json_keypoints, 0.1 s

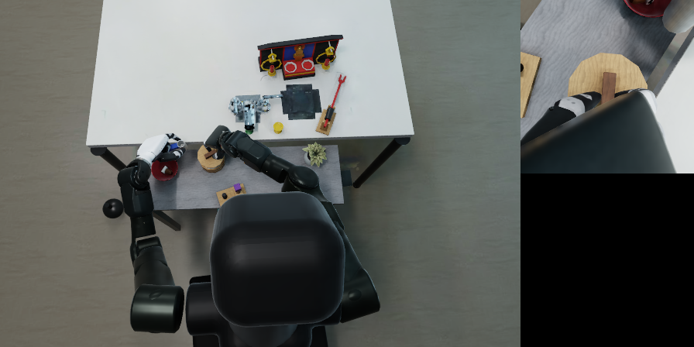R 486 132 14, -16 39 -91, 85 52 7, 13, tips -33 68 205, -24 99 199, -28 70 135, -50 80 129, -71 91 124. L 499 222 83, 36 -68 -64, 92 37 12, 25, tips 13 61 214, 7 107 209, 19 64 148, 41 72 143, 64 83 142. Camera 33 -11 1188, 30 -2 -95, -6 -100 0
{"right": {"points": [505.4, 85.8, 122.6, 472.1, 123.7, 12.5, 499.8, 140.5, 14.7], "thumb": [-32.6, 68.2, 205.0], "index": [-23.8, 99.3, 198.7], "middle": [-28.0, 69.8, 135.4], "ring": [-49.6, 79.5, 128.7], "little": [-70.9, 91.3, 124.5]}, "left": {"points": [456.3, 303.2, 160.1, 520.1, 230.4, 85.7, 478.4, 213.6, 80.1], "thumb": [12.5, 60.5, 213.7], "index": [6.8, 107.0, 209.3], "middle": [19.1, 63.7, 148.1], "ring": [41.4, 71.6, 143.5], "little": [63.9, 83.1, 141.9]}}

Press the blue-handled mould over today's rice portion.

{"right": {"points": [504.3, 88.7, 109.8, 476.0, 129.6, 0.1, 493.0, 140.1, 1.5], "thumb": [-32.5, 68.1, 205.0]}, "left": {"points": [456.3, 303.3, 160.2, 508.5, 225.8, 84.2, 490.1, 218.4, 81.8]}}
